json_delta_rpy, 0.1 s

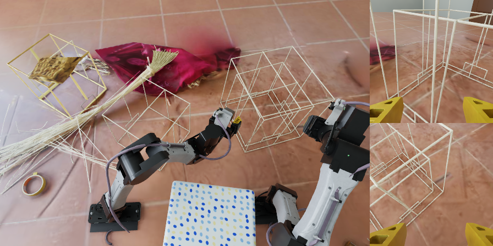R 186 -415 319, 65 -36 -66, -48 -88 0, 53. L 331 -167 168, 77 -63 -7, -63 -77 9, 54. Camera -138 42 948, 49 -2 -87, -4 -100 0

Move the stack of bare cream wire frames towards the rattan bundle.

{"right": {"grip": 0.56}, "left": {"position": {"x": 0.5, "y": 0.1, "z": -5.6}, "rotation": {"roll": 0.3, "pitch": -0.1, "yaw": -0.4}, "grip": 0.56}}
